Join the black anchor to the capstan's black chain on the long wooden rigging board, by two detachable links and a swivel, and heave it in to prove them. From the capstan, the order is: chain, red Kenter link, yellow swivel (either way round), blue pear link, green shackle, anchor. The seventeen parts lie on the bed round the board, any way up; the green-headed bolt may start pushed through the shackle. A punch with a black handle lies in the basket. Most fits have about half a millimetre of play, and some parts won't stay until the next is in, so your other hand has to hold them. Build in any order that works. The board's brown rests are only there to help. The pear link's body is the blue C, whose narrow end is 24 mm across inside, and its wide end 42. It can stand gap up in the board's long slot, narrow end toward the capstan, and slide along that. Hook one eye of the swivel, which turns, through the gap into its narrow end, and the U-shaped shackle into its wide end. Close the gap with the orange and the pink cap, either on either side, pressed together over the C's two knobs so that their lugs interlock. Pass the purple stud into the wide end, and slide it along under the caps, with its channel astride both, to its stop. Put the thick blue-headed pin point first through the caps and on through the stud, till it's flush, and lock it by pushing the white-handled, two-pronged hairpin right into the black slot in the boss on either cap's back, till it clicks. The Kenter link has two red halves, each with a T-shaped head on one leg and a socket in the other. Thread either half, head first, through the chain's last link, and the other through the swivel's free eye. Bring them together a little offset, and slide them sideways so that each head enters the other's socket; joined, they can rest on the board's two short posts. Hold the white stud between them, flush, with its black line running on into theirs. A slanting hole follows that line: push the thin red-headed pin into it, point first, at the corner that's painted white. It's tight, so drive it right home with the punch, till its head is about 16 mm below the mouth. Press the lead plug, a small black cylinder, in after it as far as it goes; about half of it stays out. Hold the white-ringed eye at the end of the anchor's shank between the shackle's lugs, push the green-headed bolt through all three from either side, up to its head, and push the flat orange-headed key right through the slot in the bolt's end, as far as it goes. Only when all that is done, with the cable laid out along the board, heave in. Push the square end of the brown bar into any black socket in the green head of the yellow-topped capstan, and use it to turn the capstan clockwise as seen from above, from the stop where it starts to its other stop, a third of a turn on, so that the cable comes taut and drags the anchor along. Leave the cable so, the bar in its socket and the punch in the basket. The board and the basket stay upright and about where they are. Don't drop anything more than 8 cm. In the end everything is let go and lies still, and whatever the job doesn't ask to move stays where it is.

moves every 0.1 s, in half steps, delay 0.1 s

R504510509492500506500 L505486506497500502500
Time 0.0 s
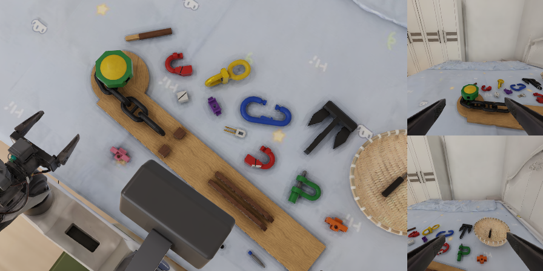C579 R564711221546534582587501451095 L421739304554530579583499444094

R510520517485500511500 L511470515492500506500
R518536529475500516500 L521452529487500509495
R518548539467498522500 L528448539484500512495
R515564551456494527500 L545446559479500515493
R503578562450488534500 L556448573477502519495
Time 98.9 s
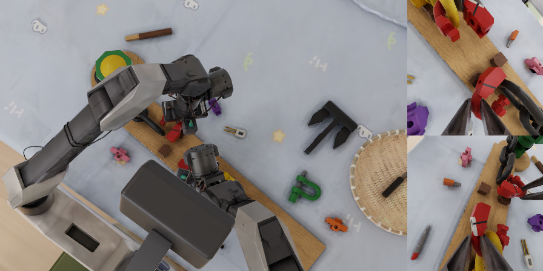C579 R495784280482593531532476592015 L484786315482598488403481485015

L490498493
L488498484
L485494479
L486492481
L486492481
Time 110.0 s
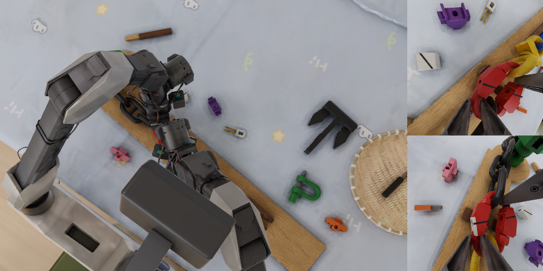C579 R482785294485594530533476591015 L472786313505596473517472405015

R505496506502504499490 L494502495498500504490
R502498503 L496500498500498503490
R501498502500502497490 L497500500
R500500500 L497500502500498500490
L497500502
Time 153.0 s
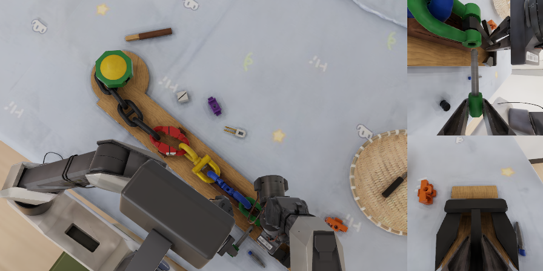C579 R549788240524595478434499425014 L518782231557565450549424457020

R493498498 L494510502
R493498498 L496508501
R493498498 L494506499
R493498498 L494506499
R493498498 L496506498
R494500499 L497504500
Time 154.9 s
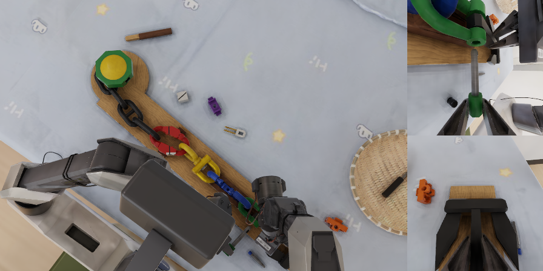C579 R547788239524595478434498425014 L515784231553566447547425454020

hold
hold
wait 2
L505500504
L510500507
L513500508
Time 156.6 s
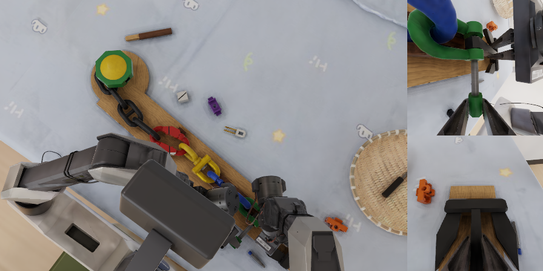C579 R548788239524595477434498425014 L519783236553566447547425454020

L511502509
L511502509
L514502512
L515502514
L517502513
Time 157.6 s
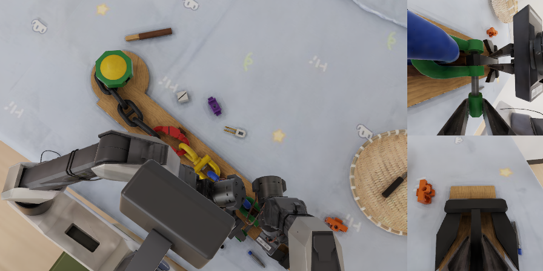C579 R548788239524594478434499425014 L523783240553566447547425454020

L513502508
L508502504
hold
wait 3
R500500503 L503502500
hold
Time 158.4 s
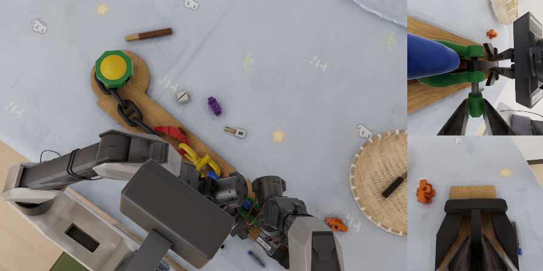C579 R548788239524594477434499424014 L524783241553566447547425454020

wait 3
L496500495
L494500492498500501490
L490500490
L491498491
L486498488
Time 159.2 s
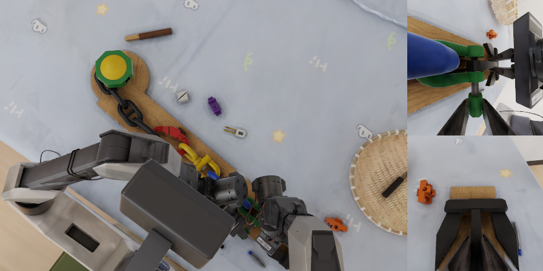C579 R548788239524594477435498424014 L524783241554566448547425454020

L482498486
L480500483
L480500483
L480500483
L480500483
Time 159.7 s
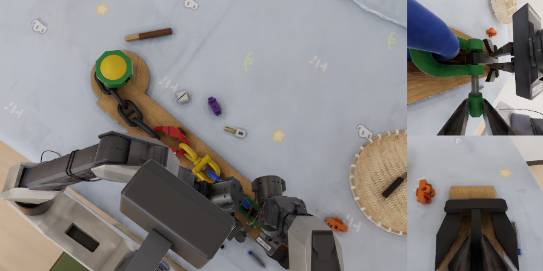C579 R548788239524594477435498424014 L522784238555566448547424454020

L481498484
L477498479
L475498476498504504490
L500500500500500500490
L500500500
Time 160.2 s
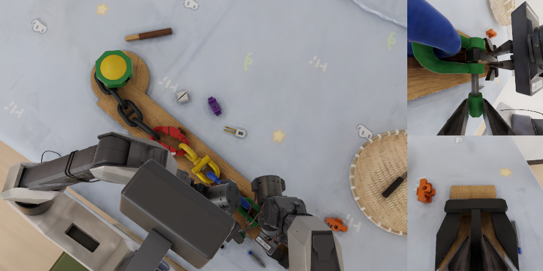C579 R547788240524595477435498424014 L522784238557565450547424455020

L496500498
L496500498
L496500498
R499490498501502502490 L496500498
R499480498503504500490 L496500498
R500472500503506500490
R498468501503506500490 L496502498
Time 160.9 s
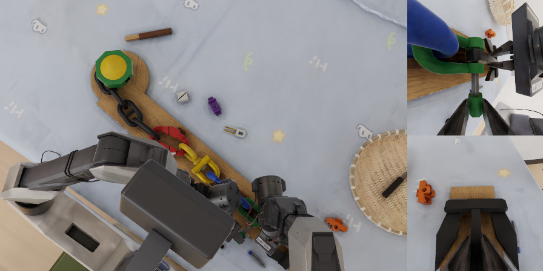C579 R548786239523594476433498426014 L522782238557564449546423455020

R496468505503506500490 L496508501
R493466508506504501490 L493512500
R493474510 L490516500
R493482510507500502490 L489518498502500506490
R494486509 L489520498502500506490
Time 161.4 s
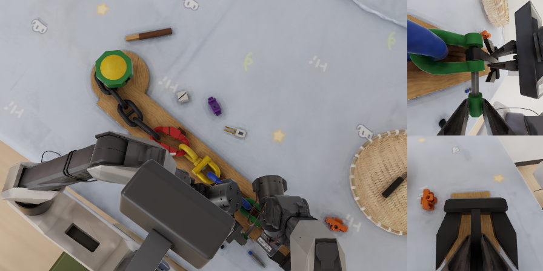C579 R548782238524594475430499428014 L523780238559562449544422455020

R494488509 L487522499502500506490
R491488509 L487522499502500506490
R491488509 L487522499501500509490
R493490508 L486522498501500509490
R493494508 L486522498501500509490
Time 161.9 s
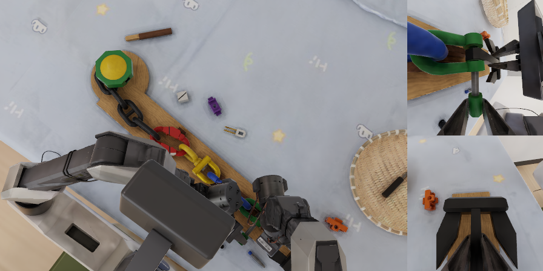C579 R548781239524594476430500428014 L523780238559562449544422456020

R495498504 L487524499503500508490
R495500504 L487524499503500508490
R495500504 L487524499503500508490
R495500504 L487524499503500508490
R495488504 L481510494500502507490
R494478505 L475496486499502506490
R495492506 L465500476496504505490
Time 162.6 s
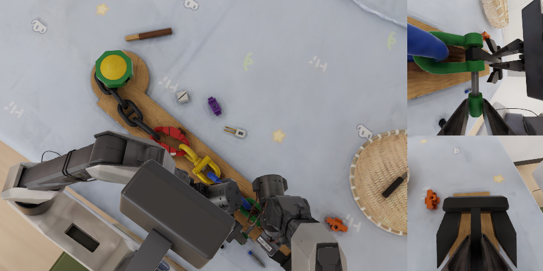C579 R547779239523594476431499428014 L523778238560562449544422456020

R500508503 L460510469495506504490
R504518502 L460514465495506504490
R507518500 L459512461495508506490
R510514500 L458518459493512508490
R511512502 L459522458493514508490
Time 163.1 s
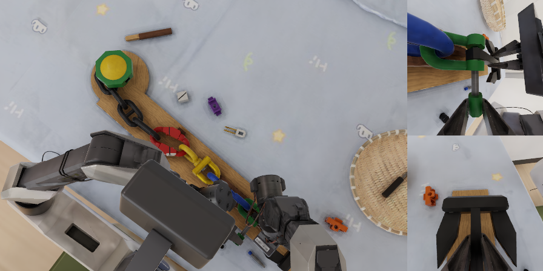C579 R545779239520595477432497427014 L520778237563560450543420459020

R512512503 L461526459494514509490
R514512502499504496490 L458530456495514511490
R512510503499504496490 L457534455495514511490
R512510503501504494490 L454536454494516512490
R515510504501504494490 L455534456495516514490
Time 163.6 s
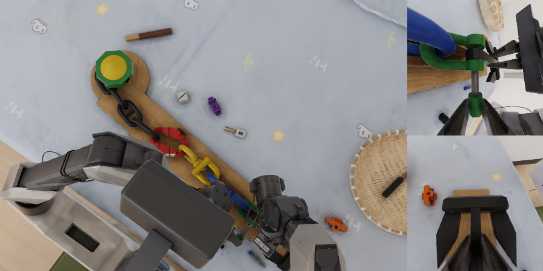C579 R545780239521595477432497427014 L520779237565557450541418460020

R514508505501504494490 L454532457496516515490
R514508505502504496490 L454532457496516515490
R512508506502504496490 L455532459496516515490
R515508507501504494490 L455532459496516515490
R515508507501504494490 L455532459496514515490
R512508506502504496490 L455532459496514515490
R512508506502506496490 L455532459496516515490
R519508509505502496490 L455530459496516515490
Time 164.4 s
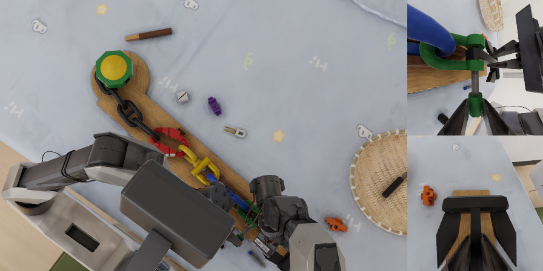C579 R545780239521595476432496426014 L520779237565557450541418460020

R524510512508500497490 L455532459496516515490
R523508511506502495490 L455532459496516515490
R525508511506502495490 L455530459496516515490
R531510515508500497490 L455530459496516515490
R528508512506502495490 L455530459496516515490
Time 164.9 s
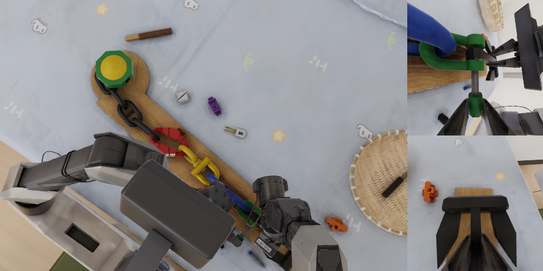C579 R546781240518596479437495423014 L520779237565557450541418460020

R527506510506506491490 L455530459496516515490
R526504508506508491490 L455530459496516515490
R526504508503508490490 L455530459496516515490
R526504508503508490490 L455530459496516515490
R526504508503508490490 L455530459496516515490
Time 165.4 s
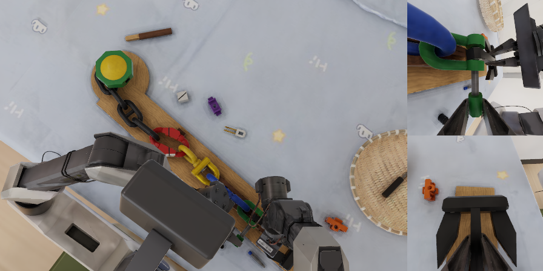C579 R546781240517596480437495422014 L520779237565557450541418460020

R526504508503508490490 L455530459496516515490
R525504511506508491490 L455530459496516515490
R525504511506508491490 L455530459496516515490
R533506511506510488490 L453534453497514517490
R539506513508512484490 L449536448496514518490
R537514513508512484490 L446538440493514518490
R534522512507510485490 L441538436493516518490
R533528511505510489490 L438540432494518519490
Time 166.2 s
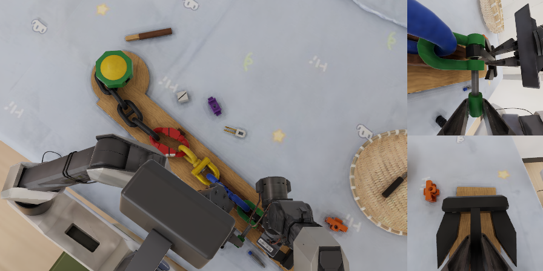C579 R549782243521597485434503425014 L515783230560559445544419461020

R516532491494504495490 L476520468498504507490
R514528485494502495490 L502500493
R514528485494502495490 L502498493
R512528486494504495490 L499502491498498501490
R511526485494504495490 L497502492
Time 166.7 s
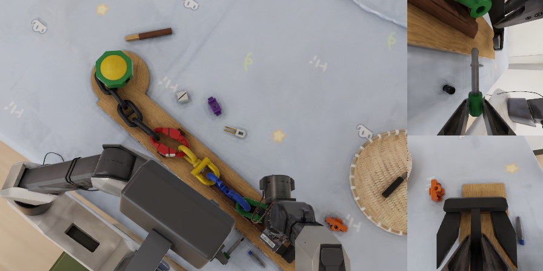C579 R549784243521597487434504425014 L511786225556560443547421461020

R511528485494504495490 L497502490
R511530485492504496490 L497502490497498500490
R511528482491504494490 L497502490
R513524483491502494490 L499502496
R511522482492502496490
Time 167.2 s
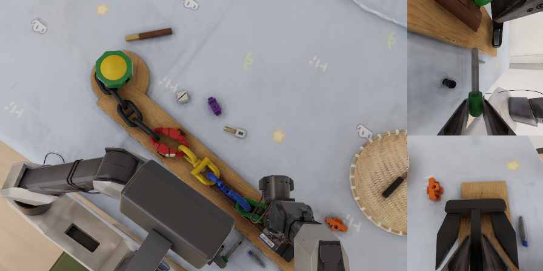C579 R549786244521597487434504425014 L510787223555560442548421462020

R511520482492504496490 L503496500
R511518482492504496490 L503496500
R513518483491504494490 L503496500
R510516483492504496490 L503496500
R510516483492502496490
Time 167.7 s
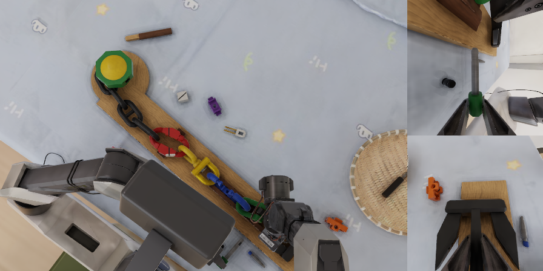C579 R549786244521597487434504425014 L510787223555560442548420463020

R511516485492502496490
R513518488489496495490 L514492505502494499490
R514518492487488492490 L525484511500488497490
R514518495485484493490 L528482512500486497490
R510518497486482495490 L528482512500486497490
R510516497486482495490 L524484510500488497490
